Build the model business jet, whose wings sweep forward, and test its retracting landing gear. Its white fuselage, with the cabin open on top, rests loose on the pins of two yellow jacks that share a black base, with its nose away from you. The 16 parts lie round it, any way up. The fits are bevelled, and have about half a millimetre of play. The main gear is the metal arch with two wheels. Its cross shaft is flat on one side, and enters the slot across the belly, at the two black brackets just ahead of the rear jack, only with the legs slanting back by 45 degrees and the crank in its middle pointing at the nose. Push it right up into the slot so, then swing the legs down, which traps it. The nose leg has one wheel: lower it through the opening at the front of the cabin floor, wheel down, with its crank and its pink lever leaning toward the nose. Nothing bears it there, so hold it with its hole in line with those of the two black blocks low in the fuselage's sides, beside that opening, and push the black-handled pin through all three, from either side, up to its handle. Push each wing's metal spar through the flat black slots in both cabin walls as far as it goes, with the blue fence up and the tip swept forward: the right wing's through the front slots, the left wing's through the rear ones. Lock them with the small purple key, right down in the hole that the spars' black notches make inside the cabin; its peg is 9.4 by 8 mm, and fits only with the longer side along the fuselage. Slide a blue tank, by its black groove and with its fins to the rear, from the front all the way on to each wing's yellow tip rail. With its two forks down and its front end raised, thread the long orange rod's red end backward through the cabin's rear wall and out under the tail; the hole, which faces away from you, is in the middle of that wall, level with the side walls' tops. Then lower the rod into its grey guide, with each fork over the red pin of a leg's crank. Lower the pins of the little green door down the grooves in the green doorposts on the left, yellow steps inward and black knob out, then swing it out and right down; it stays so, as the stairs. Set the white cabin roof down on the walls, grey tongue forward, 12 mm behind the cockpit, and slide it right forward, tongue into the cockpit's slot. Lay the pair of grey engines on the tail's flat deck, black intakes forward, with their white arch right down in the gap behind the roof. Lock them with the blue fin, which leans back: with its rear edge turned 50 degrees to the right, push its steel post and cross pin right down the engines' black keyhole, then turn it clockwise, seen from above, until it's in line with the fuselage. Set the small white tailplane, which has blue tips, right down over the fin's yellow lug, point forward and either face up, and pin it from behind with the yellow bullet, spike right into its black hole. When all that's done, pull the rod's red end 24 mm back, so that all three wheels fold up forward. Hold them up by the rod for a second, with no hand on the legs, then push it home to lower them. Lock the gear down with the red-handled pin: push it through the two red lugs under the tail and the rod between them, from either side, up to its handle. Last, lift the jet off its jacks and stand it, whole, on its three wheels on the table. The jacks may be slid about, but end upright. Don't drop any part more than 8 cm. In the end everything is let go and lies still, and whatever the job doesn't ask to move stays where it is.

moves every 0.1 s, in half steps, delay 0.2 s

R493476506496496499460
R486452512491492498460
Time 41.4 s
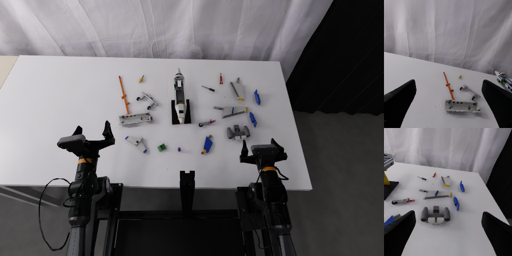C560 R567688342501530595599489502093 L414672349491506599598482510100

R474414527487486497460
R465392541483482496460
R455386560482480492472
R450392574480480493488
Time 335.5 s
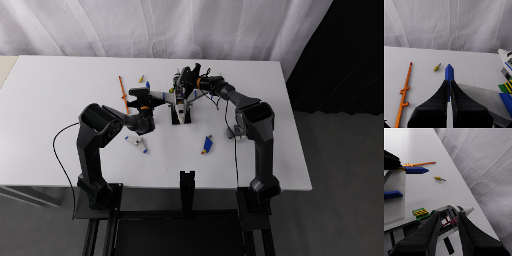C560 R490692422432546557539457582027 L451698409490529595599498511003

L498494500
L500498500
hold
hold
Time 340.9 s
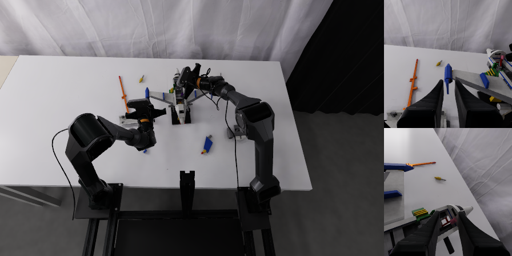C560 R490692422432546557539457582027 L453693392489527596599497512016

hold
hold
hold
hold
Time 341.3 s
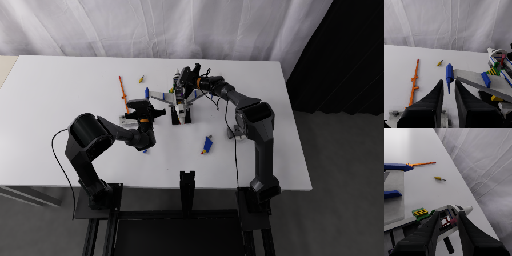C560 R490692422432547557539457582027 L453693392489527596599497513016

L501476504498500500509
L502450508496500501509
L518446533486512501505
L534456556478522501500
L533476552480522501500
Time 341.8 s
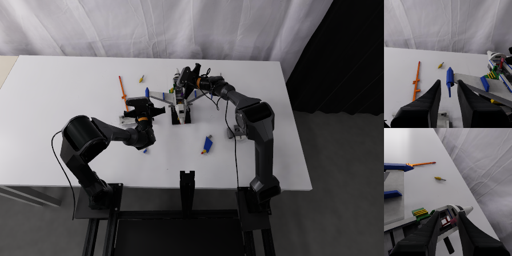C560 R490692422432547557539457582027 L454686394490530595599499510024

L534494558478528503500
L535506568477532506500
L528506557482528504500
L526508557481534509500
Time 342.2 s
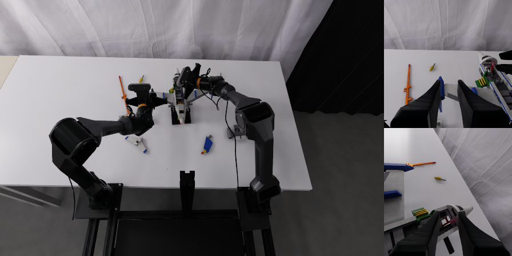C560 R490692422432547557539457582027 L458684402501539592600500499024

L519512563478538511500
L508510568477544516500
L499508564478548518500
L484508551478548520500
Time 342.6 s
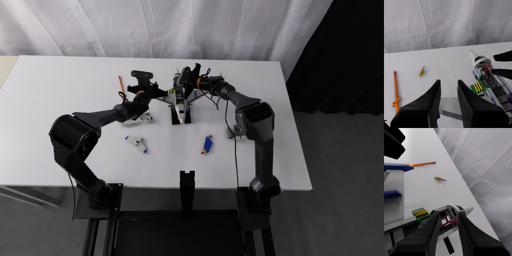C560 R490692422432547557539457582027 L460684413515548586598503481024

L471508544478548522500
L454508532478548522500
L444508522478548522500
L430508507477544522500
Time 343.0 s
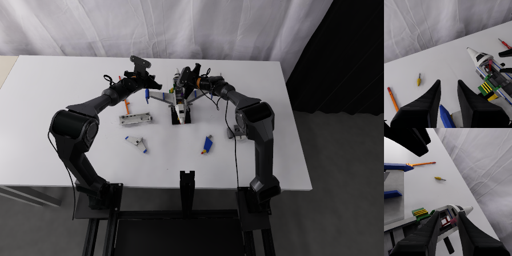C560 R490692422432547557539457582027 L455683421530559575589510456024

L421508496477544524500
L440510492481532517500
L439514484481528515500
L433518477479528513500
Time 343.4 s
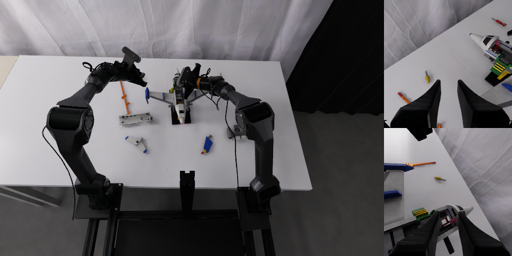C560 R490692422432547557539457582027 L443682423537570561576515437024

L432520475479528513500
L428534474477528516500
L430550474475530516500
L447548476479526513500
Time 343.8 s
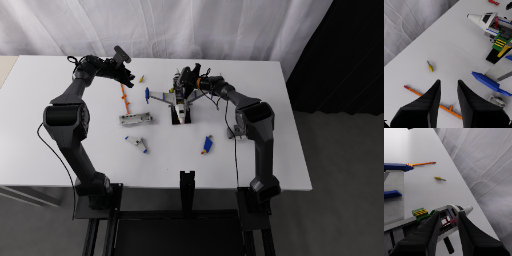C560 R490692422432547557539457582027 L432685420539579548564514424024

L458562481479526513500
L470574487479526513500
L473582490479526513500
L478588487480526511500
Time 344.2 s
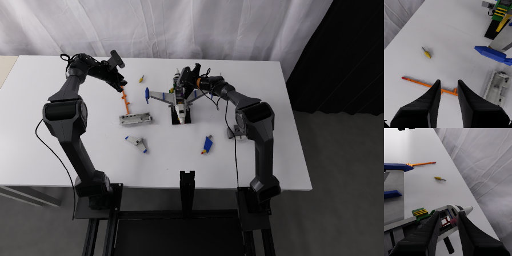C560 R490692422432547557539457582027 L425695418538586535552512415024

L483584488481522509500
L489574488483520506500
L491562490485516506500
L494546491488514503500
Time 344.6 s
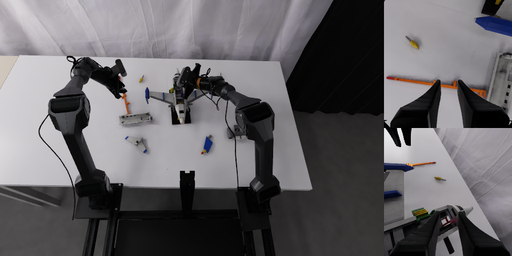C560 R490692422432547557539457582027 L423706417536590525542508409024

L498538490490512502500
L498534490490510502500
L497530488490508502500
L500528490492508500500
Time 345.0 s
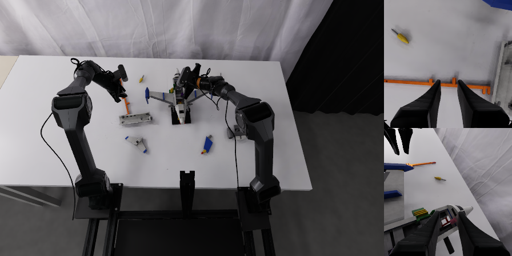C560 R490692422432547557539457582027 L422713417535592519536505407024

L502526489492508500500
L502524491492508500500
L502524491492508500500
L502520491492508500500
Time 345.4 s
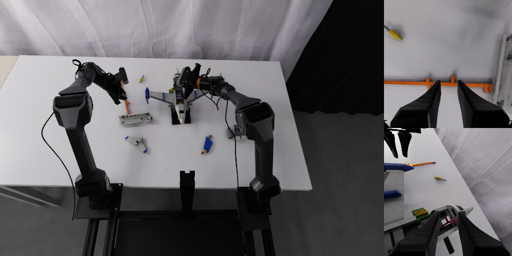C560 R490692422432547557539457582027 L422716416535592517534504406024

L502516491494506499500
L502510491494504499500
L502508491494504499500
L502508491494502499500
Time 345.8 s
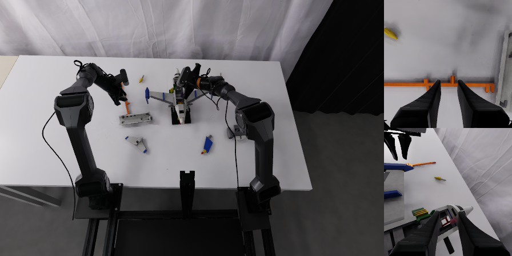C560 R490692422432547557539457582027 L422718416535593516532504405024

L502506491493502498500
L502506493
L503504495
hold
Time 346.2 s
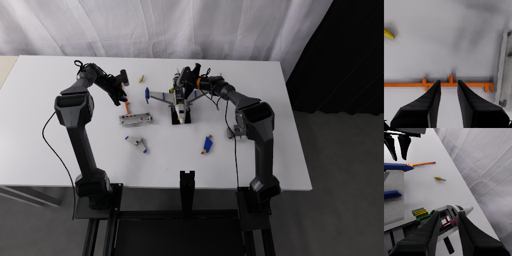C560 R490692422432547557539457582027 L422718415535593513531502405024

hold
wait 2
L502514501
L507524502
L509530504
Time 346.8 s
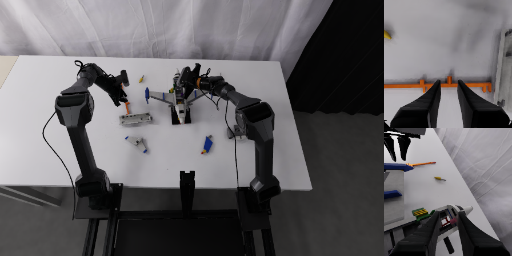C560 R490692422432547557539457582027 L422719415535593512531501405024

L509524504
L509522504
L509520504500496500500
L507522504
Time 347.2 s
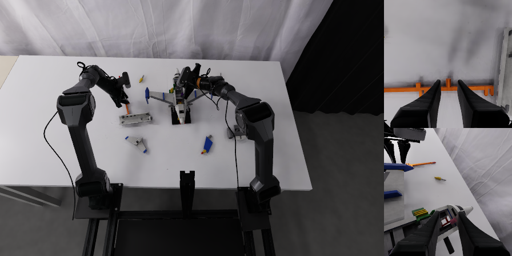C560 R490692422432547557539457582027 L423722415535593511530500405024

L507522504
L507522504
L507520504
L507516502
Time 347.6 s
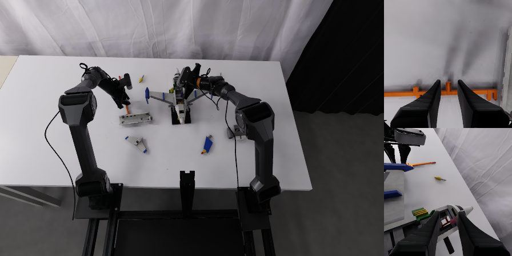C560 R490692422432547557539457582027 L424725415535593510530499405024

L504510501
L502508501
L502506501
L502506500
